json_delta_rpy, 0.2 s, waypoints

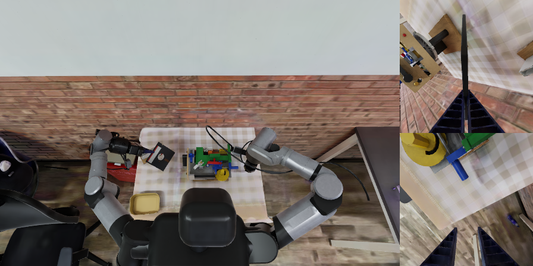R 338 -269 278, 0 -1 -100, 88 -48 0, 31. L 449 265 203, 1 -76 -65, 53 56 -64, 6. Camera 25 -4 1296, 45 0 -89, -1 -100 0

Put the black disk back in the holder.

{"right": {"position": {"x": 0.0, "y": 0.0, "z": 0.1}, "grip": 0.31}, "left": {"position": {"x": 11.6, "y": 6.8, "z": 2.5}, "rotation": {"roll": 7.2, "pitch": -3.6, "yaw": -4.8}, "grip": 0.00}}
